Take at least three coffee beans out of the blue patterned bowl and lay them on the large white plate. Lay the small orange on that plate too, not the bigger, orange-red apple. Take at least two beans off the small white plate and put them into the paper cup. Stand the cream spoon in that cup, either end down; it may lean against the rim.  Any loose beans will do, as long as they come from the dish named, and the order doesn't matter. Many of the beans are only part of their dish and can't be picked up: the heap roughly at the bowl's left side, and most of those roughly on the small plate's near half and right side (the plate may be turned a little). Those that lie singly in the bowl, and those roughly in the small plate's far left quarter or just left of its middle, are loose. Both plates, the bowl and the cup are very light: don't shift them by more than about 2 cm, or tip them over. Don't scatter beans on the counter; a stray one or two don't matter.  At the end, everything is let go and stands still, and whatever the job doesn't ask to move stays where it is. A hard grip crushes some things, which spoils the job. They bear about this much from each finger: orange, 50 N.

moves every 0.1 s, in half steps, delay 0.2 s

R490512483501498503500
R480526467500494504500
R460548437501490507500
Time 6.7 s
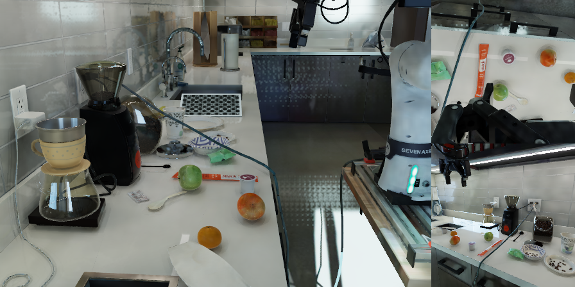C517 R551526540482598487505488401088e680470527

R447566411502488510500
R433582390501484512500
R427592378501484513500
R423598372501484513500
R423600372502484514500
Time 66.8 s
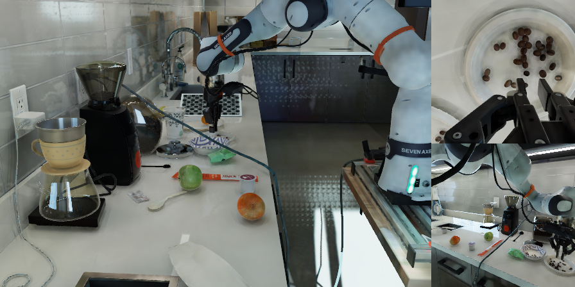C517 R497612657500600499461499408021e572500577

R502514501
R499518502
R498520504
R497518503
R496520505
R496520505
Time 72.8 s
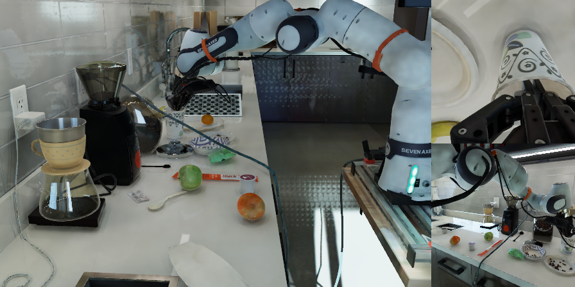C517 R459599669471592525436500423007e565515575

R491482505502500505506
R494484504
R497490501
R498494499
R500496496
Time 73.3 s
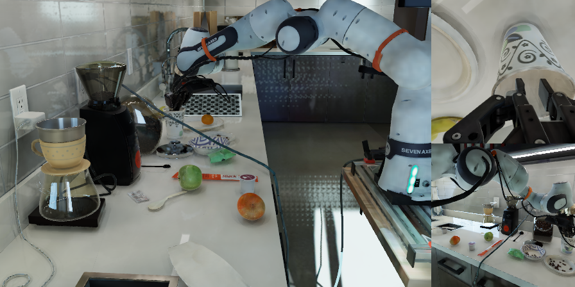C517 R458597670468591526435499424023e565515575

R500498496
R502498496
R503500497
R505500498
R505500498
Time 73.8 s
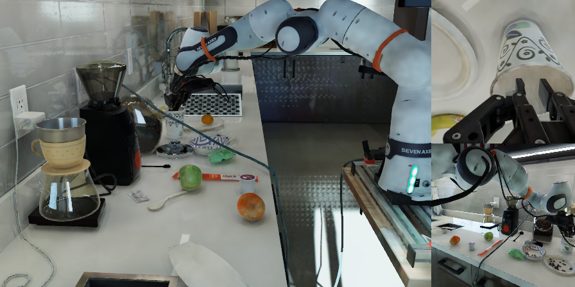C517 R457597670468591526436500423023e565515575

R503500497
R503500497
R503500497
R503500497
R503500497
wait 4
R498478499
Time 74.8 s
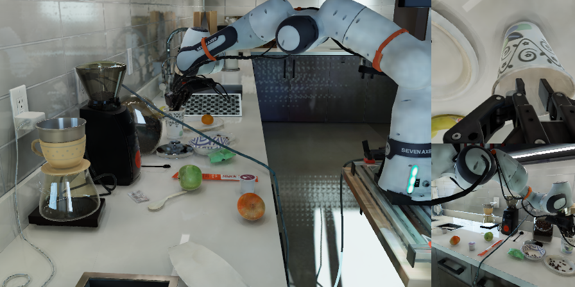C517 R458597670468591526436500423023e565514575

R498458499
R508430492
R517412486
R553418473491514492500
R585430465482526486500
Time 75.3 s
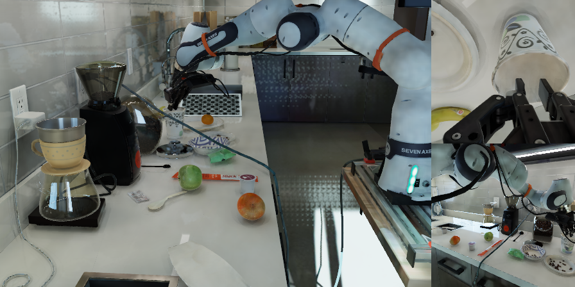C517 R457589670467590527436499423023e566509574

R621474459470544478500
R641512457463558475500
R637558462459568473500
R624590467459572473500
R595612472461568474500
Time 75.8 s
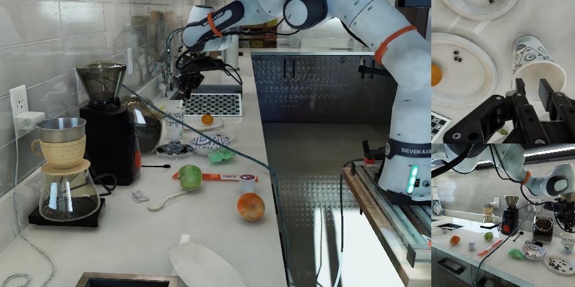C517 R476583665482597518420496440023e569497571

R571620477466566474500
R546612485478548481500
R527602494488530488500
R516588498496516494500
R512578497499510497500
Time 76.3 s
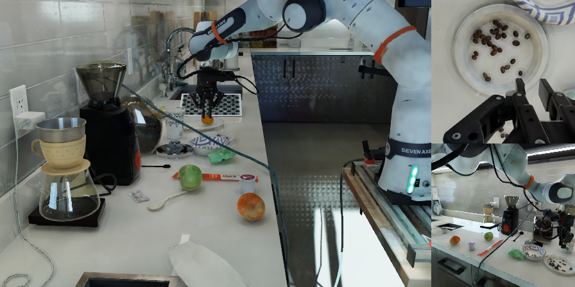C517 R492603658499600500404499471023e569499572

R505552502503508499500
R498532504503508499500
R489516506502506501500
R484508506
R484506506
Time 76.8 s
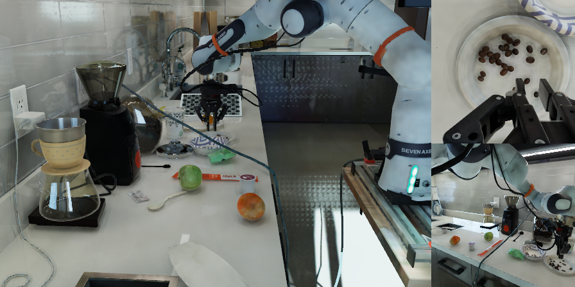C517 R496611657500600499404500473023e568502573

R486506507
R486508507
R488508508
R490508509
R492506508
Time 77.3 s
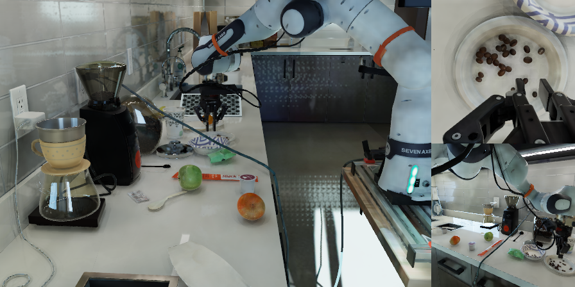C517 R495612657500600499403499475023e568502573

R495504507
R499500506
R502498505
R503496503
R505496502
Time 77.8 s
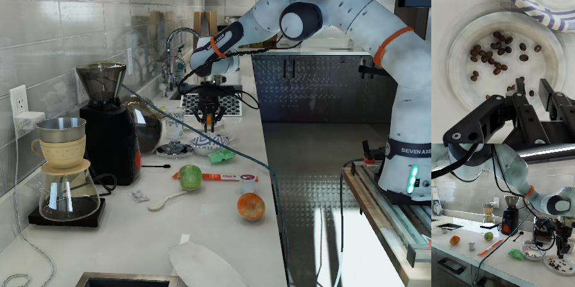C517 R493613658499600500403499475023e567504573

R504498500
R505500498
R504500495
R504500495
R504500495
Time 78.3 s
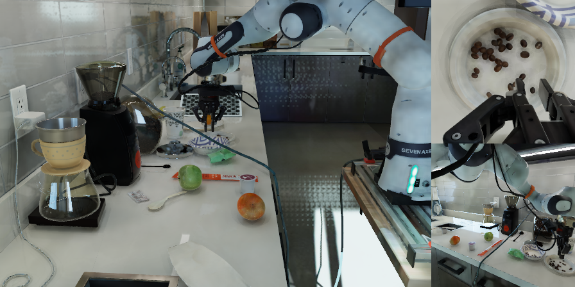C517 R493612658499600500403499476023e568504573

R503498497
R503498497
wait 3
R501504498
R500510500
R500512500
R499518502
R499522502
R498524504
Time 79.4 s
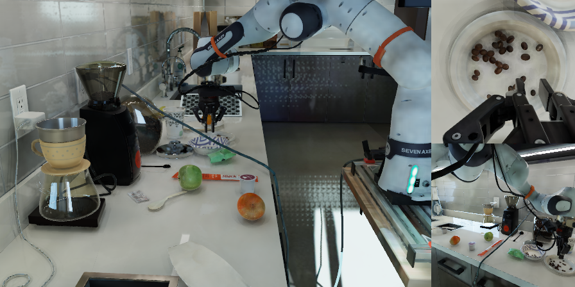C517 R494613658500600499403500475023e568504574

R496524505
R495526507
R492522508
R492524509
R491524511
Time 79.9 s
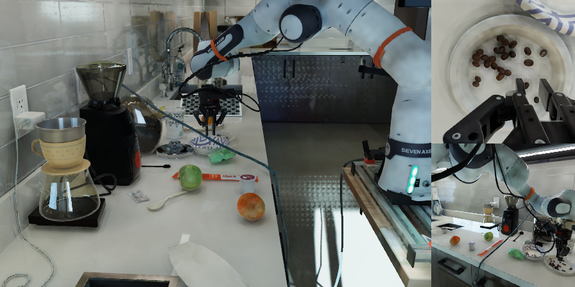C517 R495616657501600498403500475023e567506574

R490524513
R490524513
R488524512
R488524512
R488522512
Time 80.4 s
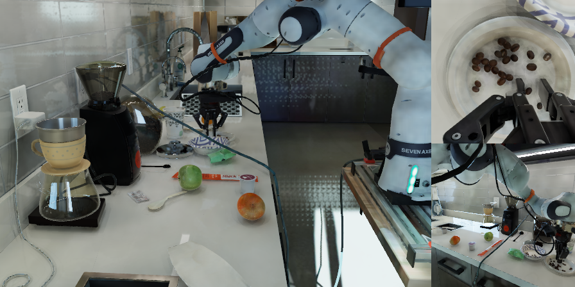C517 R495619657501600498403501475023e567507574

R488522512
R488524512
R488528512
R488532512
R488536512
R488542512
R489544510
R500500500500500500500
hold
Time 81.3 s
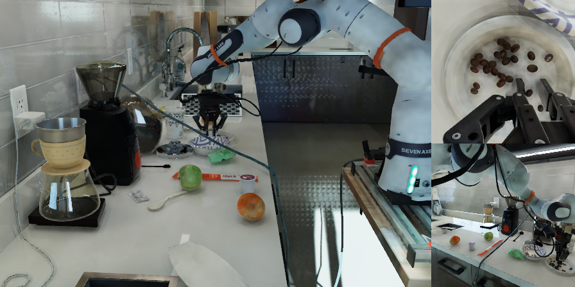C517 R495620657501600498403501475023e567508575

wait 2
R498500504
R499500508
R498500510
R498502510
R496506509500500500477
R495512507500500500477
R495512507502500501479
R495510507502500501490
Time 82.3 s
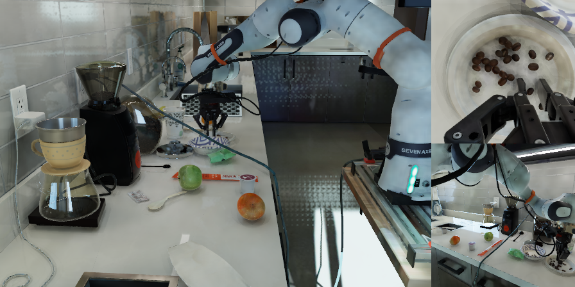C517 R495620657501600497403501476010e567508575

R498514505
R498514505
R498514505
R498514505
R498514505
R498512505
R498512505
R498512505
R498498505
R498484505
R495480507504500502523
R495476507505498502523
R497484507505500502521
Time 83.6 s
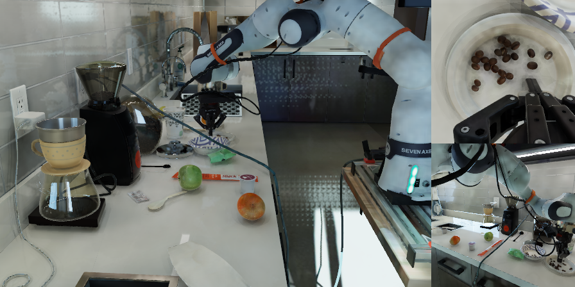C517 R495619658501600498403501475003e567508575

R498494505505500502511
R498496504
R501496503
R502496501
R502494501
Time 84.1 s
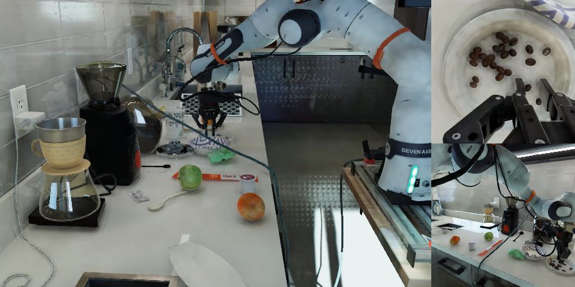C517 R494619658500600499403500475024e567508575

R502492501
R502492501
R503492499
R503492497
R504492495
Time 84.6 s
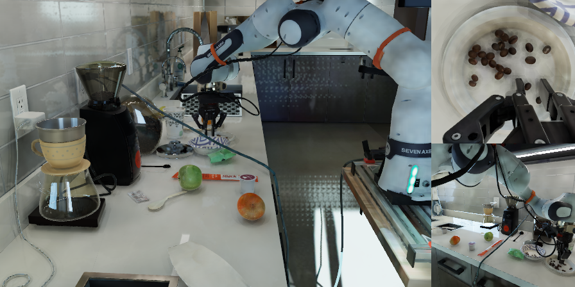C517 R494619659500600500403500476024e567508575

R503492493
R503492493
R502492495
R502494496
hold
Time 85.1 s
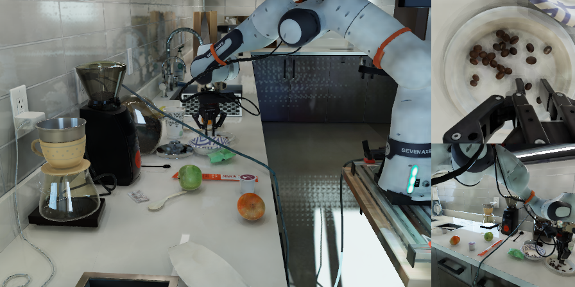C517 R494619659500600501403500475024e567508575

hold
hold
R497504501
R497502501
R497502501
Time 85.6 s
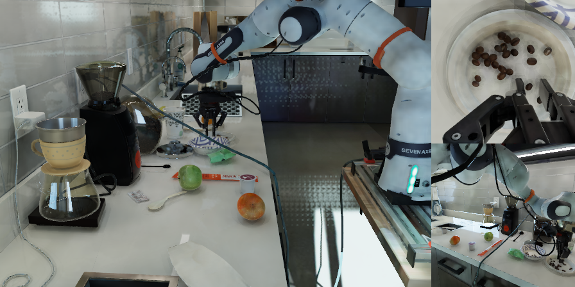C517 R494618658500600500403500476024e567507574

R497502501
R497502501
R497502501
R497502501
R497502501
hold
R497506501
R495512502
R495516502
R495520502
R494522504
R493524506
R491524505
R490524507
R490526507
R490530507
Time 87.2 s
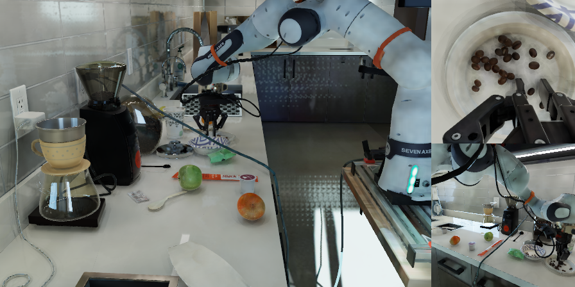C517 R495620658500600500403500476024e567508574

R488534508
R488538508
R500500500
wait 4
R501504498498500499477
R502506496498500499477
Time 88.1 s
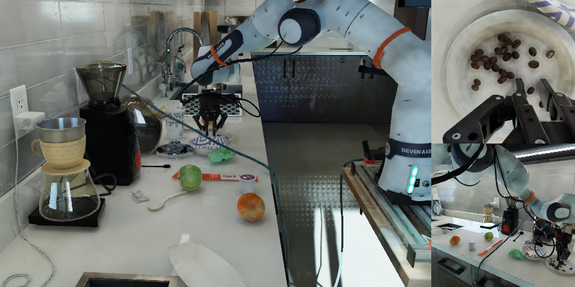C517 R495620658500600500403500476024e567508574

R503508497498500499479
R503508497498500499490
R503508497498500499493
R503508497498500499493
R503508497498500499493
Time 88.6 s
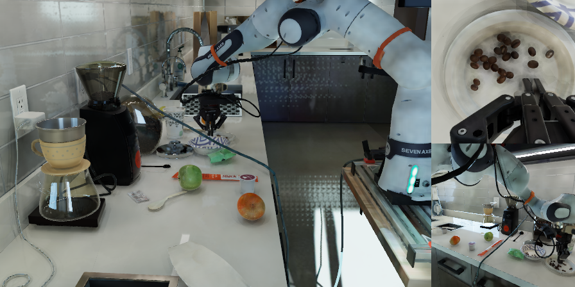C517 R495620658500600500403500476008e567506574

R503508497
R503506497
R503506497
R503506497
R503506497
R503482497
R503458499
R503412499
R503364499
R495318502
R491290505
R470306513510486502493
R449334521519474506493
R426386529530456511493
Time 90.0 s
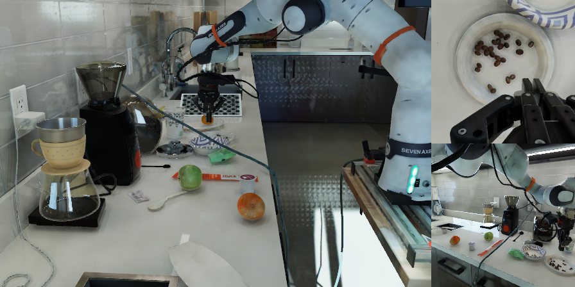C517 R492595658497600499403497475008e569499572

R408428531537444514493
R387460538544436519493
R374476543545434522493
R380496544543436521493
R390510546542440519493
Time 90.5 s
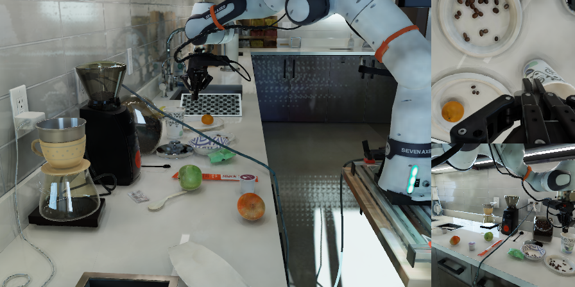C517 R475581662482597515418494444008e570495570

R414526547531458514493
R433536547521476507493
R452538544514488504493
R462536542511494505493
R467530536509496504493
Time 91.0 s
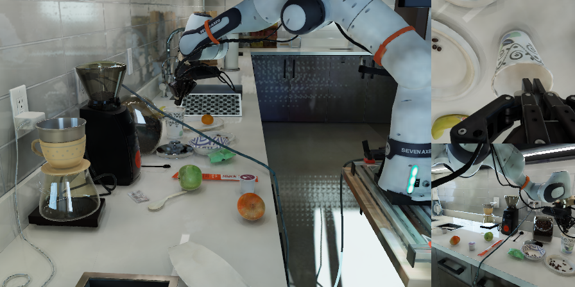C517 R462589665471593522435498424008e567503572

R472524529509498504493
R475518526507498503493
R477516523507498503493
R478504521507500503493
R480494522507500503493
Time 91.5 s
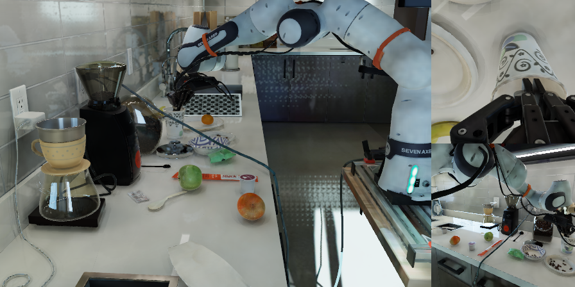C517 R460598667470593523436498424008e565510574

R480486520507500503514
R480480520507500503512
R482480521507500503512
R483480519507500503500
R486484518
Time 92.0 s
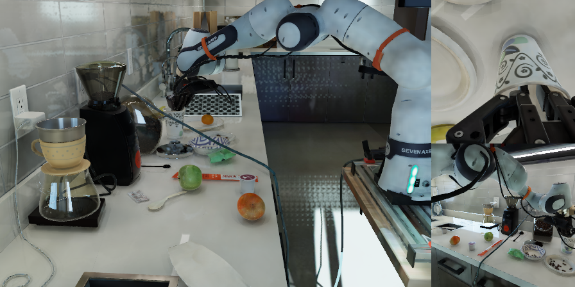C517 R460599668470592524436499423020e565513574

R488488512
R492494508
R495498502
hold
hold
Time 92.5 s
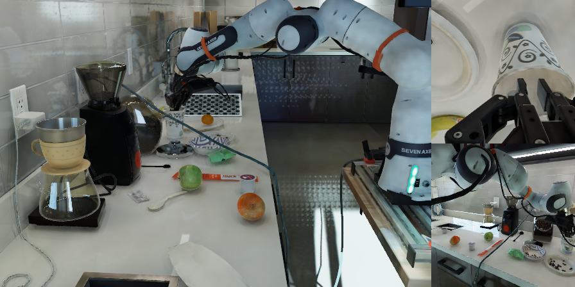C517 R458597670469591526436500423020e565514575

hold
hold
hold
hold
hold
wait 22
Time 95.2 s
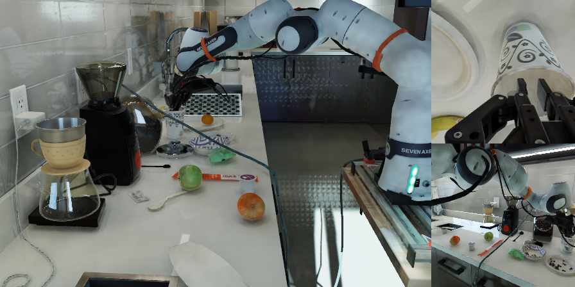C517 R458597670469591526436500424020e565515575

hold
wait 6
R499478502
R499458502
R507430494
R516410488
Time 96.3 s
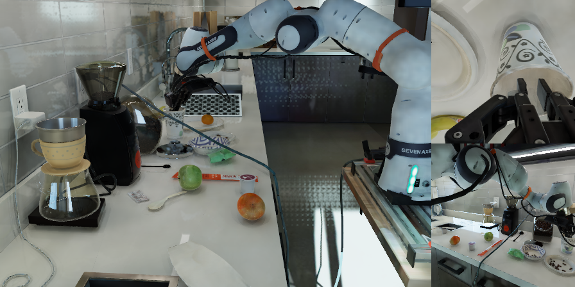C517 R457595670468591526436500423020e565512574

R537408455496494494500
R555414424494488489500
R573440379492480483505
R585462345491472481505
R595480323492468479507
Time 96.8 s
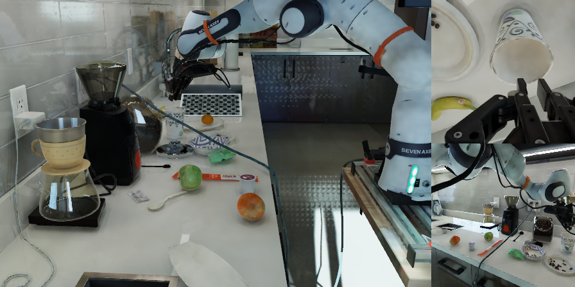C517 R460580664468591526438500421020e569498569

R600486317494466480500
R602488318495464481505
R602486322495464482500
R596484326496464483505
R590482330496464485500
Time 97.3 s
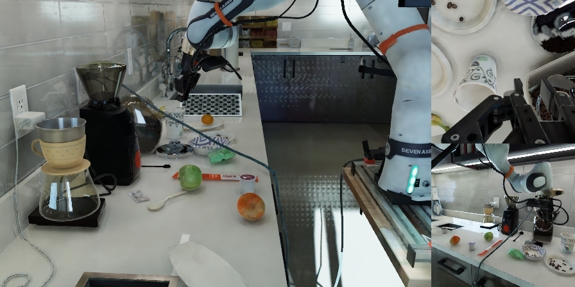C517 R473578632476596515455503411030e578476556

R577484331498464486506
R565486332498464486500
R549490334496464483506
R536494334497462481500
R519498338502452475506
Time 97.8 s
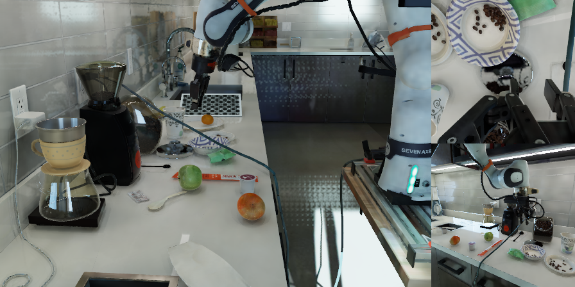C517 R485577598483598508477504403037e590463544

R506502343507442470500
R487508346510436467506
R471512352513434466500
R451516358513434464505
R431522365513434464500
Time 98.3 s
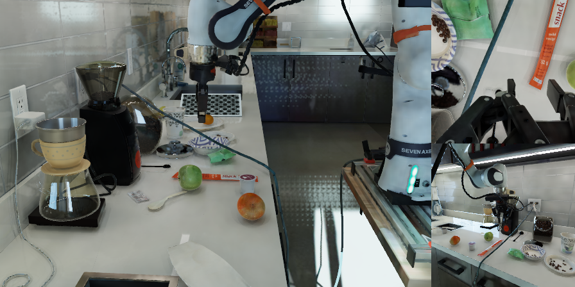C517 R489580563499600508514508401045e592461535

R411530369510438467506
R398540370509440469500
R391546371509442469506
R387548369508444471500
R386556376508444471505
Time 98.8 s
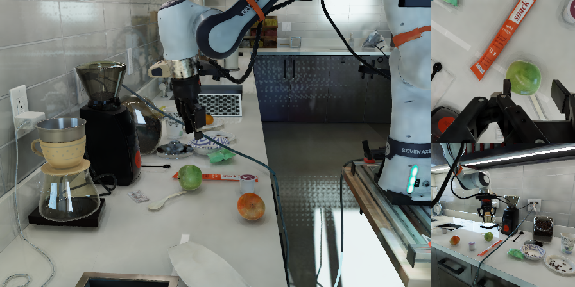C517 R482584533513597518555508417052e581468527

R388564383508444471500
R395576410506458476500
R404584434504470482500
R414592462503486488500
R421594481501494494500
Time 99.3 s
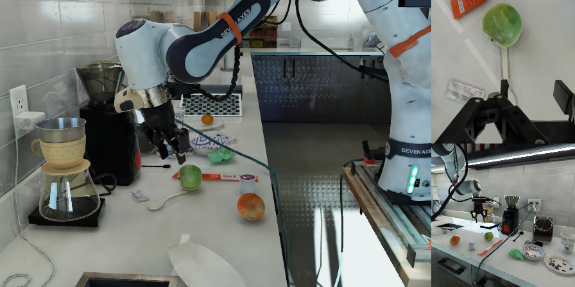C517 R470594509520594529580502440057e564484519

R431590494
R438584501
R449558506
R459534508
R466514509
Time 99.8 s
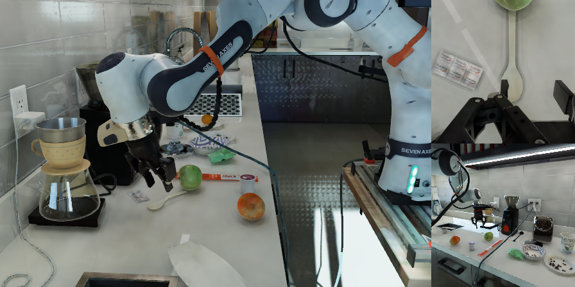C517 R463609505522593530581499442057e556498515

R470504509
R474502508
R478504510
R476504509
R473500506
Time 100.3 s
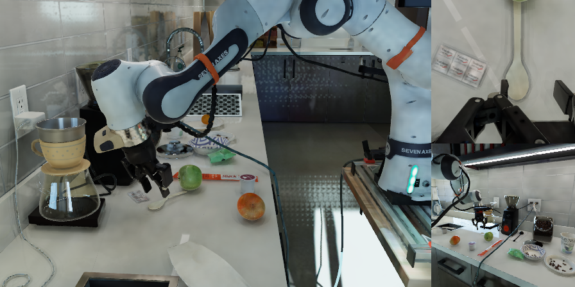C517 R462611505523593530581498442057e554503515

R471488502
R475480498
R482480496
R493486497
R501494498
